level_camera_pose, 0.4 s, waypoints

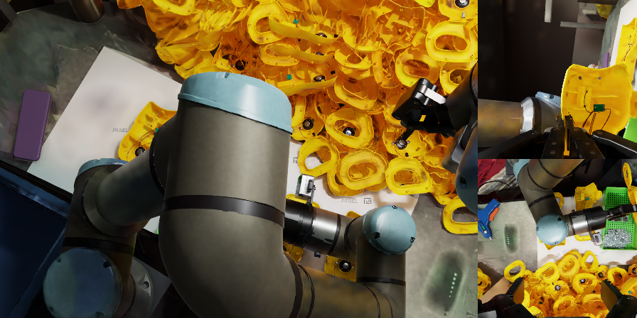R 245 573 201, -1 100 0, -86 0 50, 87. L -44 849 210, -96 -11 27, -7 99 14, 4. Camera 998, 0 95 32, 100 0 0
R561643300499600500414500550087 L489712302404489527493599514004

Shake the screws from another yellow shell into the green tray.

R561643300499600500413500550087 L485710305405513527516598509000
